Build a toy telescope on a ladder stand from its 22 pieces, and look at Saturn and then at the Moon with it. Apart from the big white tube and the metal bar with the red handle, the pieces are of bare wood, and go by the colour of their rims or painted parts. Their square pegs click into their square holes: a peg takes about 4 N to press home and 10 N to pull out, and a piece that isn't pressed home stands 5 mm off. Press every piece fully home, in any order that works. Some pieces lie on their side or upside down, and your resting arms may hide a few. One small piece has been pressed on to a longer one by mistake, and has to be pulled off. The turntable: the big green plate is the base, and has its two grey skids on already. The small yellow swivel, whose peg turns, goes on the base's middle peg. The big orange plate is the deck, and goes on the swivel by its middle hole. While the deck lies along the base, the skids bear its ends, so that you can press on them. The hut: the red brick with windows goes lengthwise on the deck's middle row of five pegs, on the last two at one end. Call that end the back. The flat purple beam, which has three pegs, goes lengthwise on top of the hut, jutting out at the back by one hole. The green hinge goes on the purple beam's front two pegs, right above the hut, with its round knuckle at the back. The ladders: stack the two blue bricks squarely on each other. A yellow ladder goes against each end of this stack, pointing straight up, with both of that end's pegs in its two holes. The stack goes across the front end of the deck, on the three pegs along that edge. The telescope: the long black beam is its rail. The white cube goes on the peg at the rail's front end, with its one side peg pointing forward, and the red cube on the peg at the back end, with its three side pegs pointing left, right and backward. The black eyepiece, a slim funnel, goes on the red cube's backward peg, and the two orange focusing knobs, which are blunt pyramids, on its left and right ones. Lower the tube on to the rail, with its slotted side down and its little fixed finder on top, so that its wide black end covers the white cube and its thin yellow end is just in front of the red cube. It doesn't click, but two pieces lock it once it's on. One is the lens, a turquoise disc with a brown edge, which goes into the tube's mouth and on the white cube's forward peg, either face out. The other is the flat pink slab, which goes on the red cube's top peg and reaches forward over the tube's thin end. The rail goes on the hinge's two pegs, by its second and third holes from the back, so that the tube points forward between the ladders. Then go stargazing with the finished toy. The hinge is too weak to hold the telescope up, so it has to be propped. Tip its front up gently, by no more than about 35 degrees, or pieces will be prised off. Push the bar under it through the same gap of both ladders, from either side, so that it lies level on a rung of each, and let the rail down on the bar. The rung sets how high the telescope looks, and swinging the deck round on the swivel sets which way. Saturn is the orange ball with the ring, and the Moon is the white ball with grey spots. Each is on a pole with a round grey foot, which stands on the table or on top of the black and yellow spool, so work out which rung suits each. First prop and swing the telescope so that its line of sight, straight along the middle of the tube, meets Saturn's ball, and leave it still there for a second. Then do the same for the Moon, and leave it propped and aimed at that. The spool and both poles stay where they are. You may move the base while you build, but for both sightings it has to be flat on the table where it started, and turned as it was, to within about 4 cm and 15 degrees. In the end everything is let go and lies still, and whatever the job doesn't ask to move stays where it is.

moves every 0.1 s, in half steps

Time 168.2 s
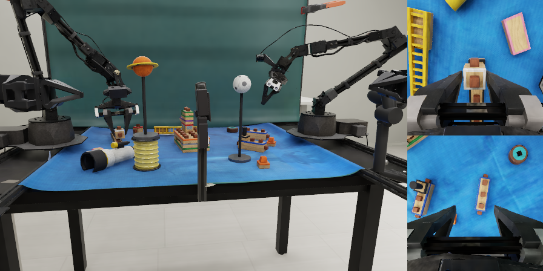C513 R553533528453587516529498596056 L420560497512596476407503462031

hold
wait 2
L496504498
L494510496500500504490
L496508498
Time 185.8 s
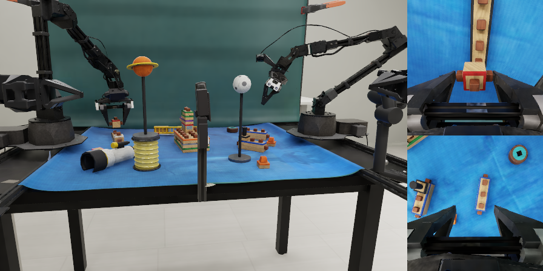C513 R553533528453587516529498596056 L402560543502600499408501460052

L493506490500508500490
L494506492500506500490
L496500498
hold
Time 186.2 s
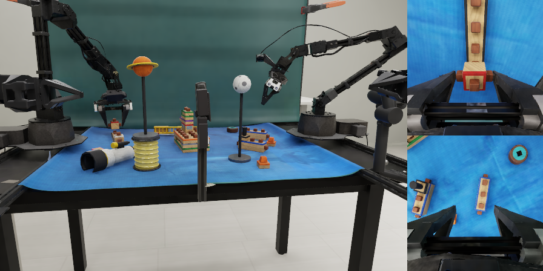C513 R553533528453587516529498596056 L401562542502600498407501463052

hold
hold
hold
hold
hold
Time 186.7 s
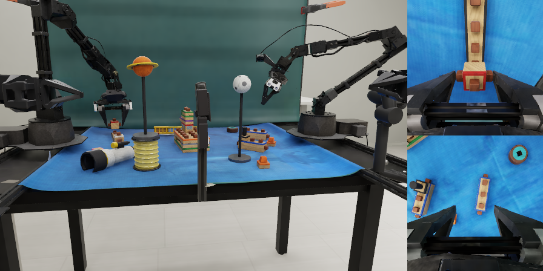C513 R553533528453587516529498596056 L401561542502600499407502463052

hold
hold
L500506498
L498512496502502502490
L500512498
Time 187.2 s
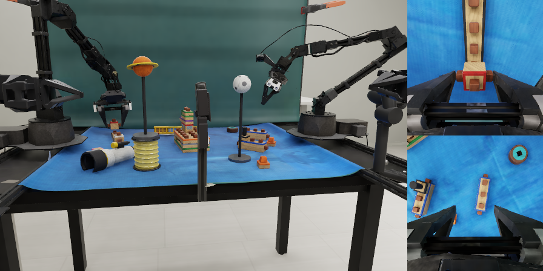C513 R553533528453587516529498596056 L401562542502600499407502463052

L500512498
L502512498
L502514498
L502514496
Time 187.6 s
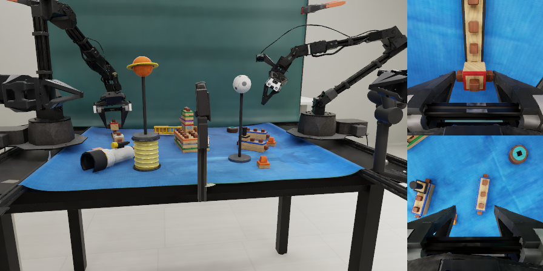C513 R553533528453587516529498596056 L401563542502600501407502464052

L502514496
L502512496
L502510496
L502510496
L502510496
